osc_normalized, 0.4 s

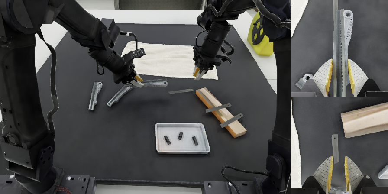R 394 -142 77, -7 24 -97, -98 -20 2, 16. L 349 63 75, 12 -65 -75, -98 -19 2, 22. Camera -185 19 509, 73 3 -69, 4 -100 0

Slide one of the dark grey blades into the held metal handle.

[-0.292, -0.324, -0.037, 0.001, 0.004, 0.139, 0.09, -0.071, -0.052, -0.001, -0.001, -0.004, -0.015, 1.00]
